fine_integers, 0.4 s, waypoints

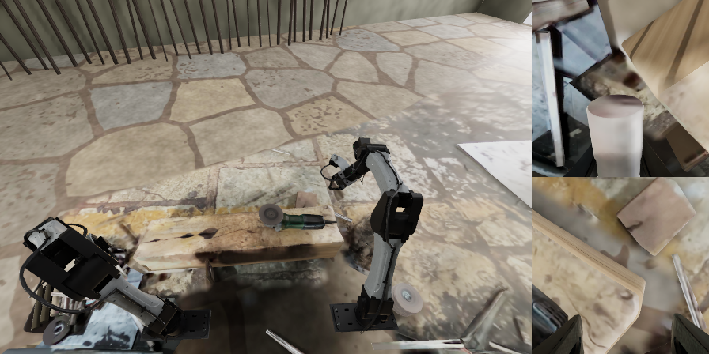R 463 -294 280, 17 37 -92, 59 -78 -20, 54. L 191 562 211, 6 -23 -97, 79 -59 19, 21. Camera -102 43 1002, 65 -4 -76, -4 -100 2
46295,-29356,27983,-26799,-8382,-3992,5410,19061,56178,21104,26093,12847,-662,2116

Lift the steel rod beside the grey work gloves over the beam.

45980,-35027,21045,-27022,-9515,-1395,5520,16902,62996,18436,25895,15348,-610,0
